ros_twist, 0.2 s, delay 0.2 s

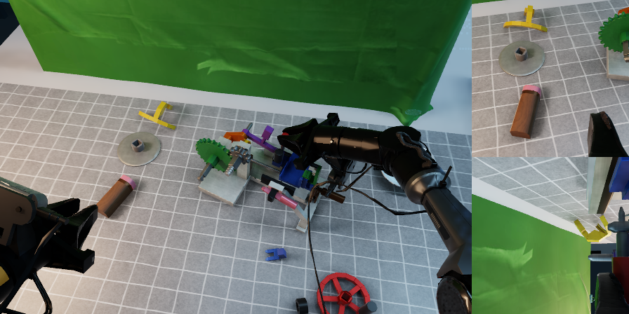R 532 -42 123, 38 78 -50, -90 44 0, 13. L 264 241 235, 83 -16 -54, -20 -98 -3, 24. Camera 93 -7 661, 57 9 -82, 16 -99 0

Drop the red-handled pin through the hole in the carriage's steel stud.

right_twist: {linear: {x: 0.000, y: 0.000, z: 0.000}, angular: {x: 0.00, y: 0.00, z: 0.00}}
right_gripper: {position: 0.028}
left_twist: {linear: {x: 0.136, y: 0.010, z: -0.001}, angular: {x: 0.27, y: 0.28, z: -0.09}}
left_gripper: {position: 0.041}
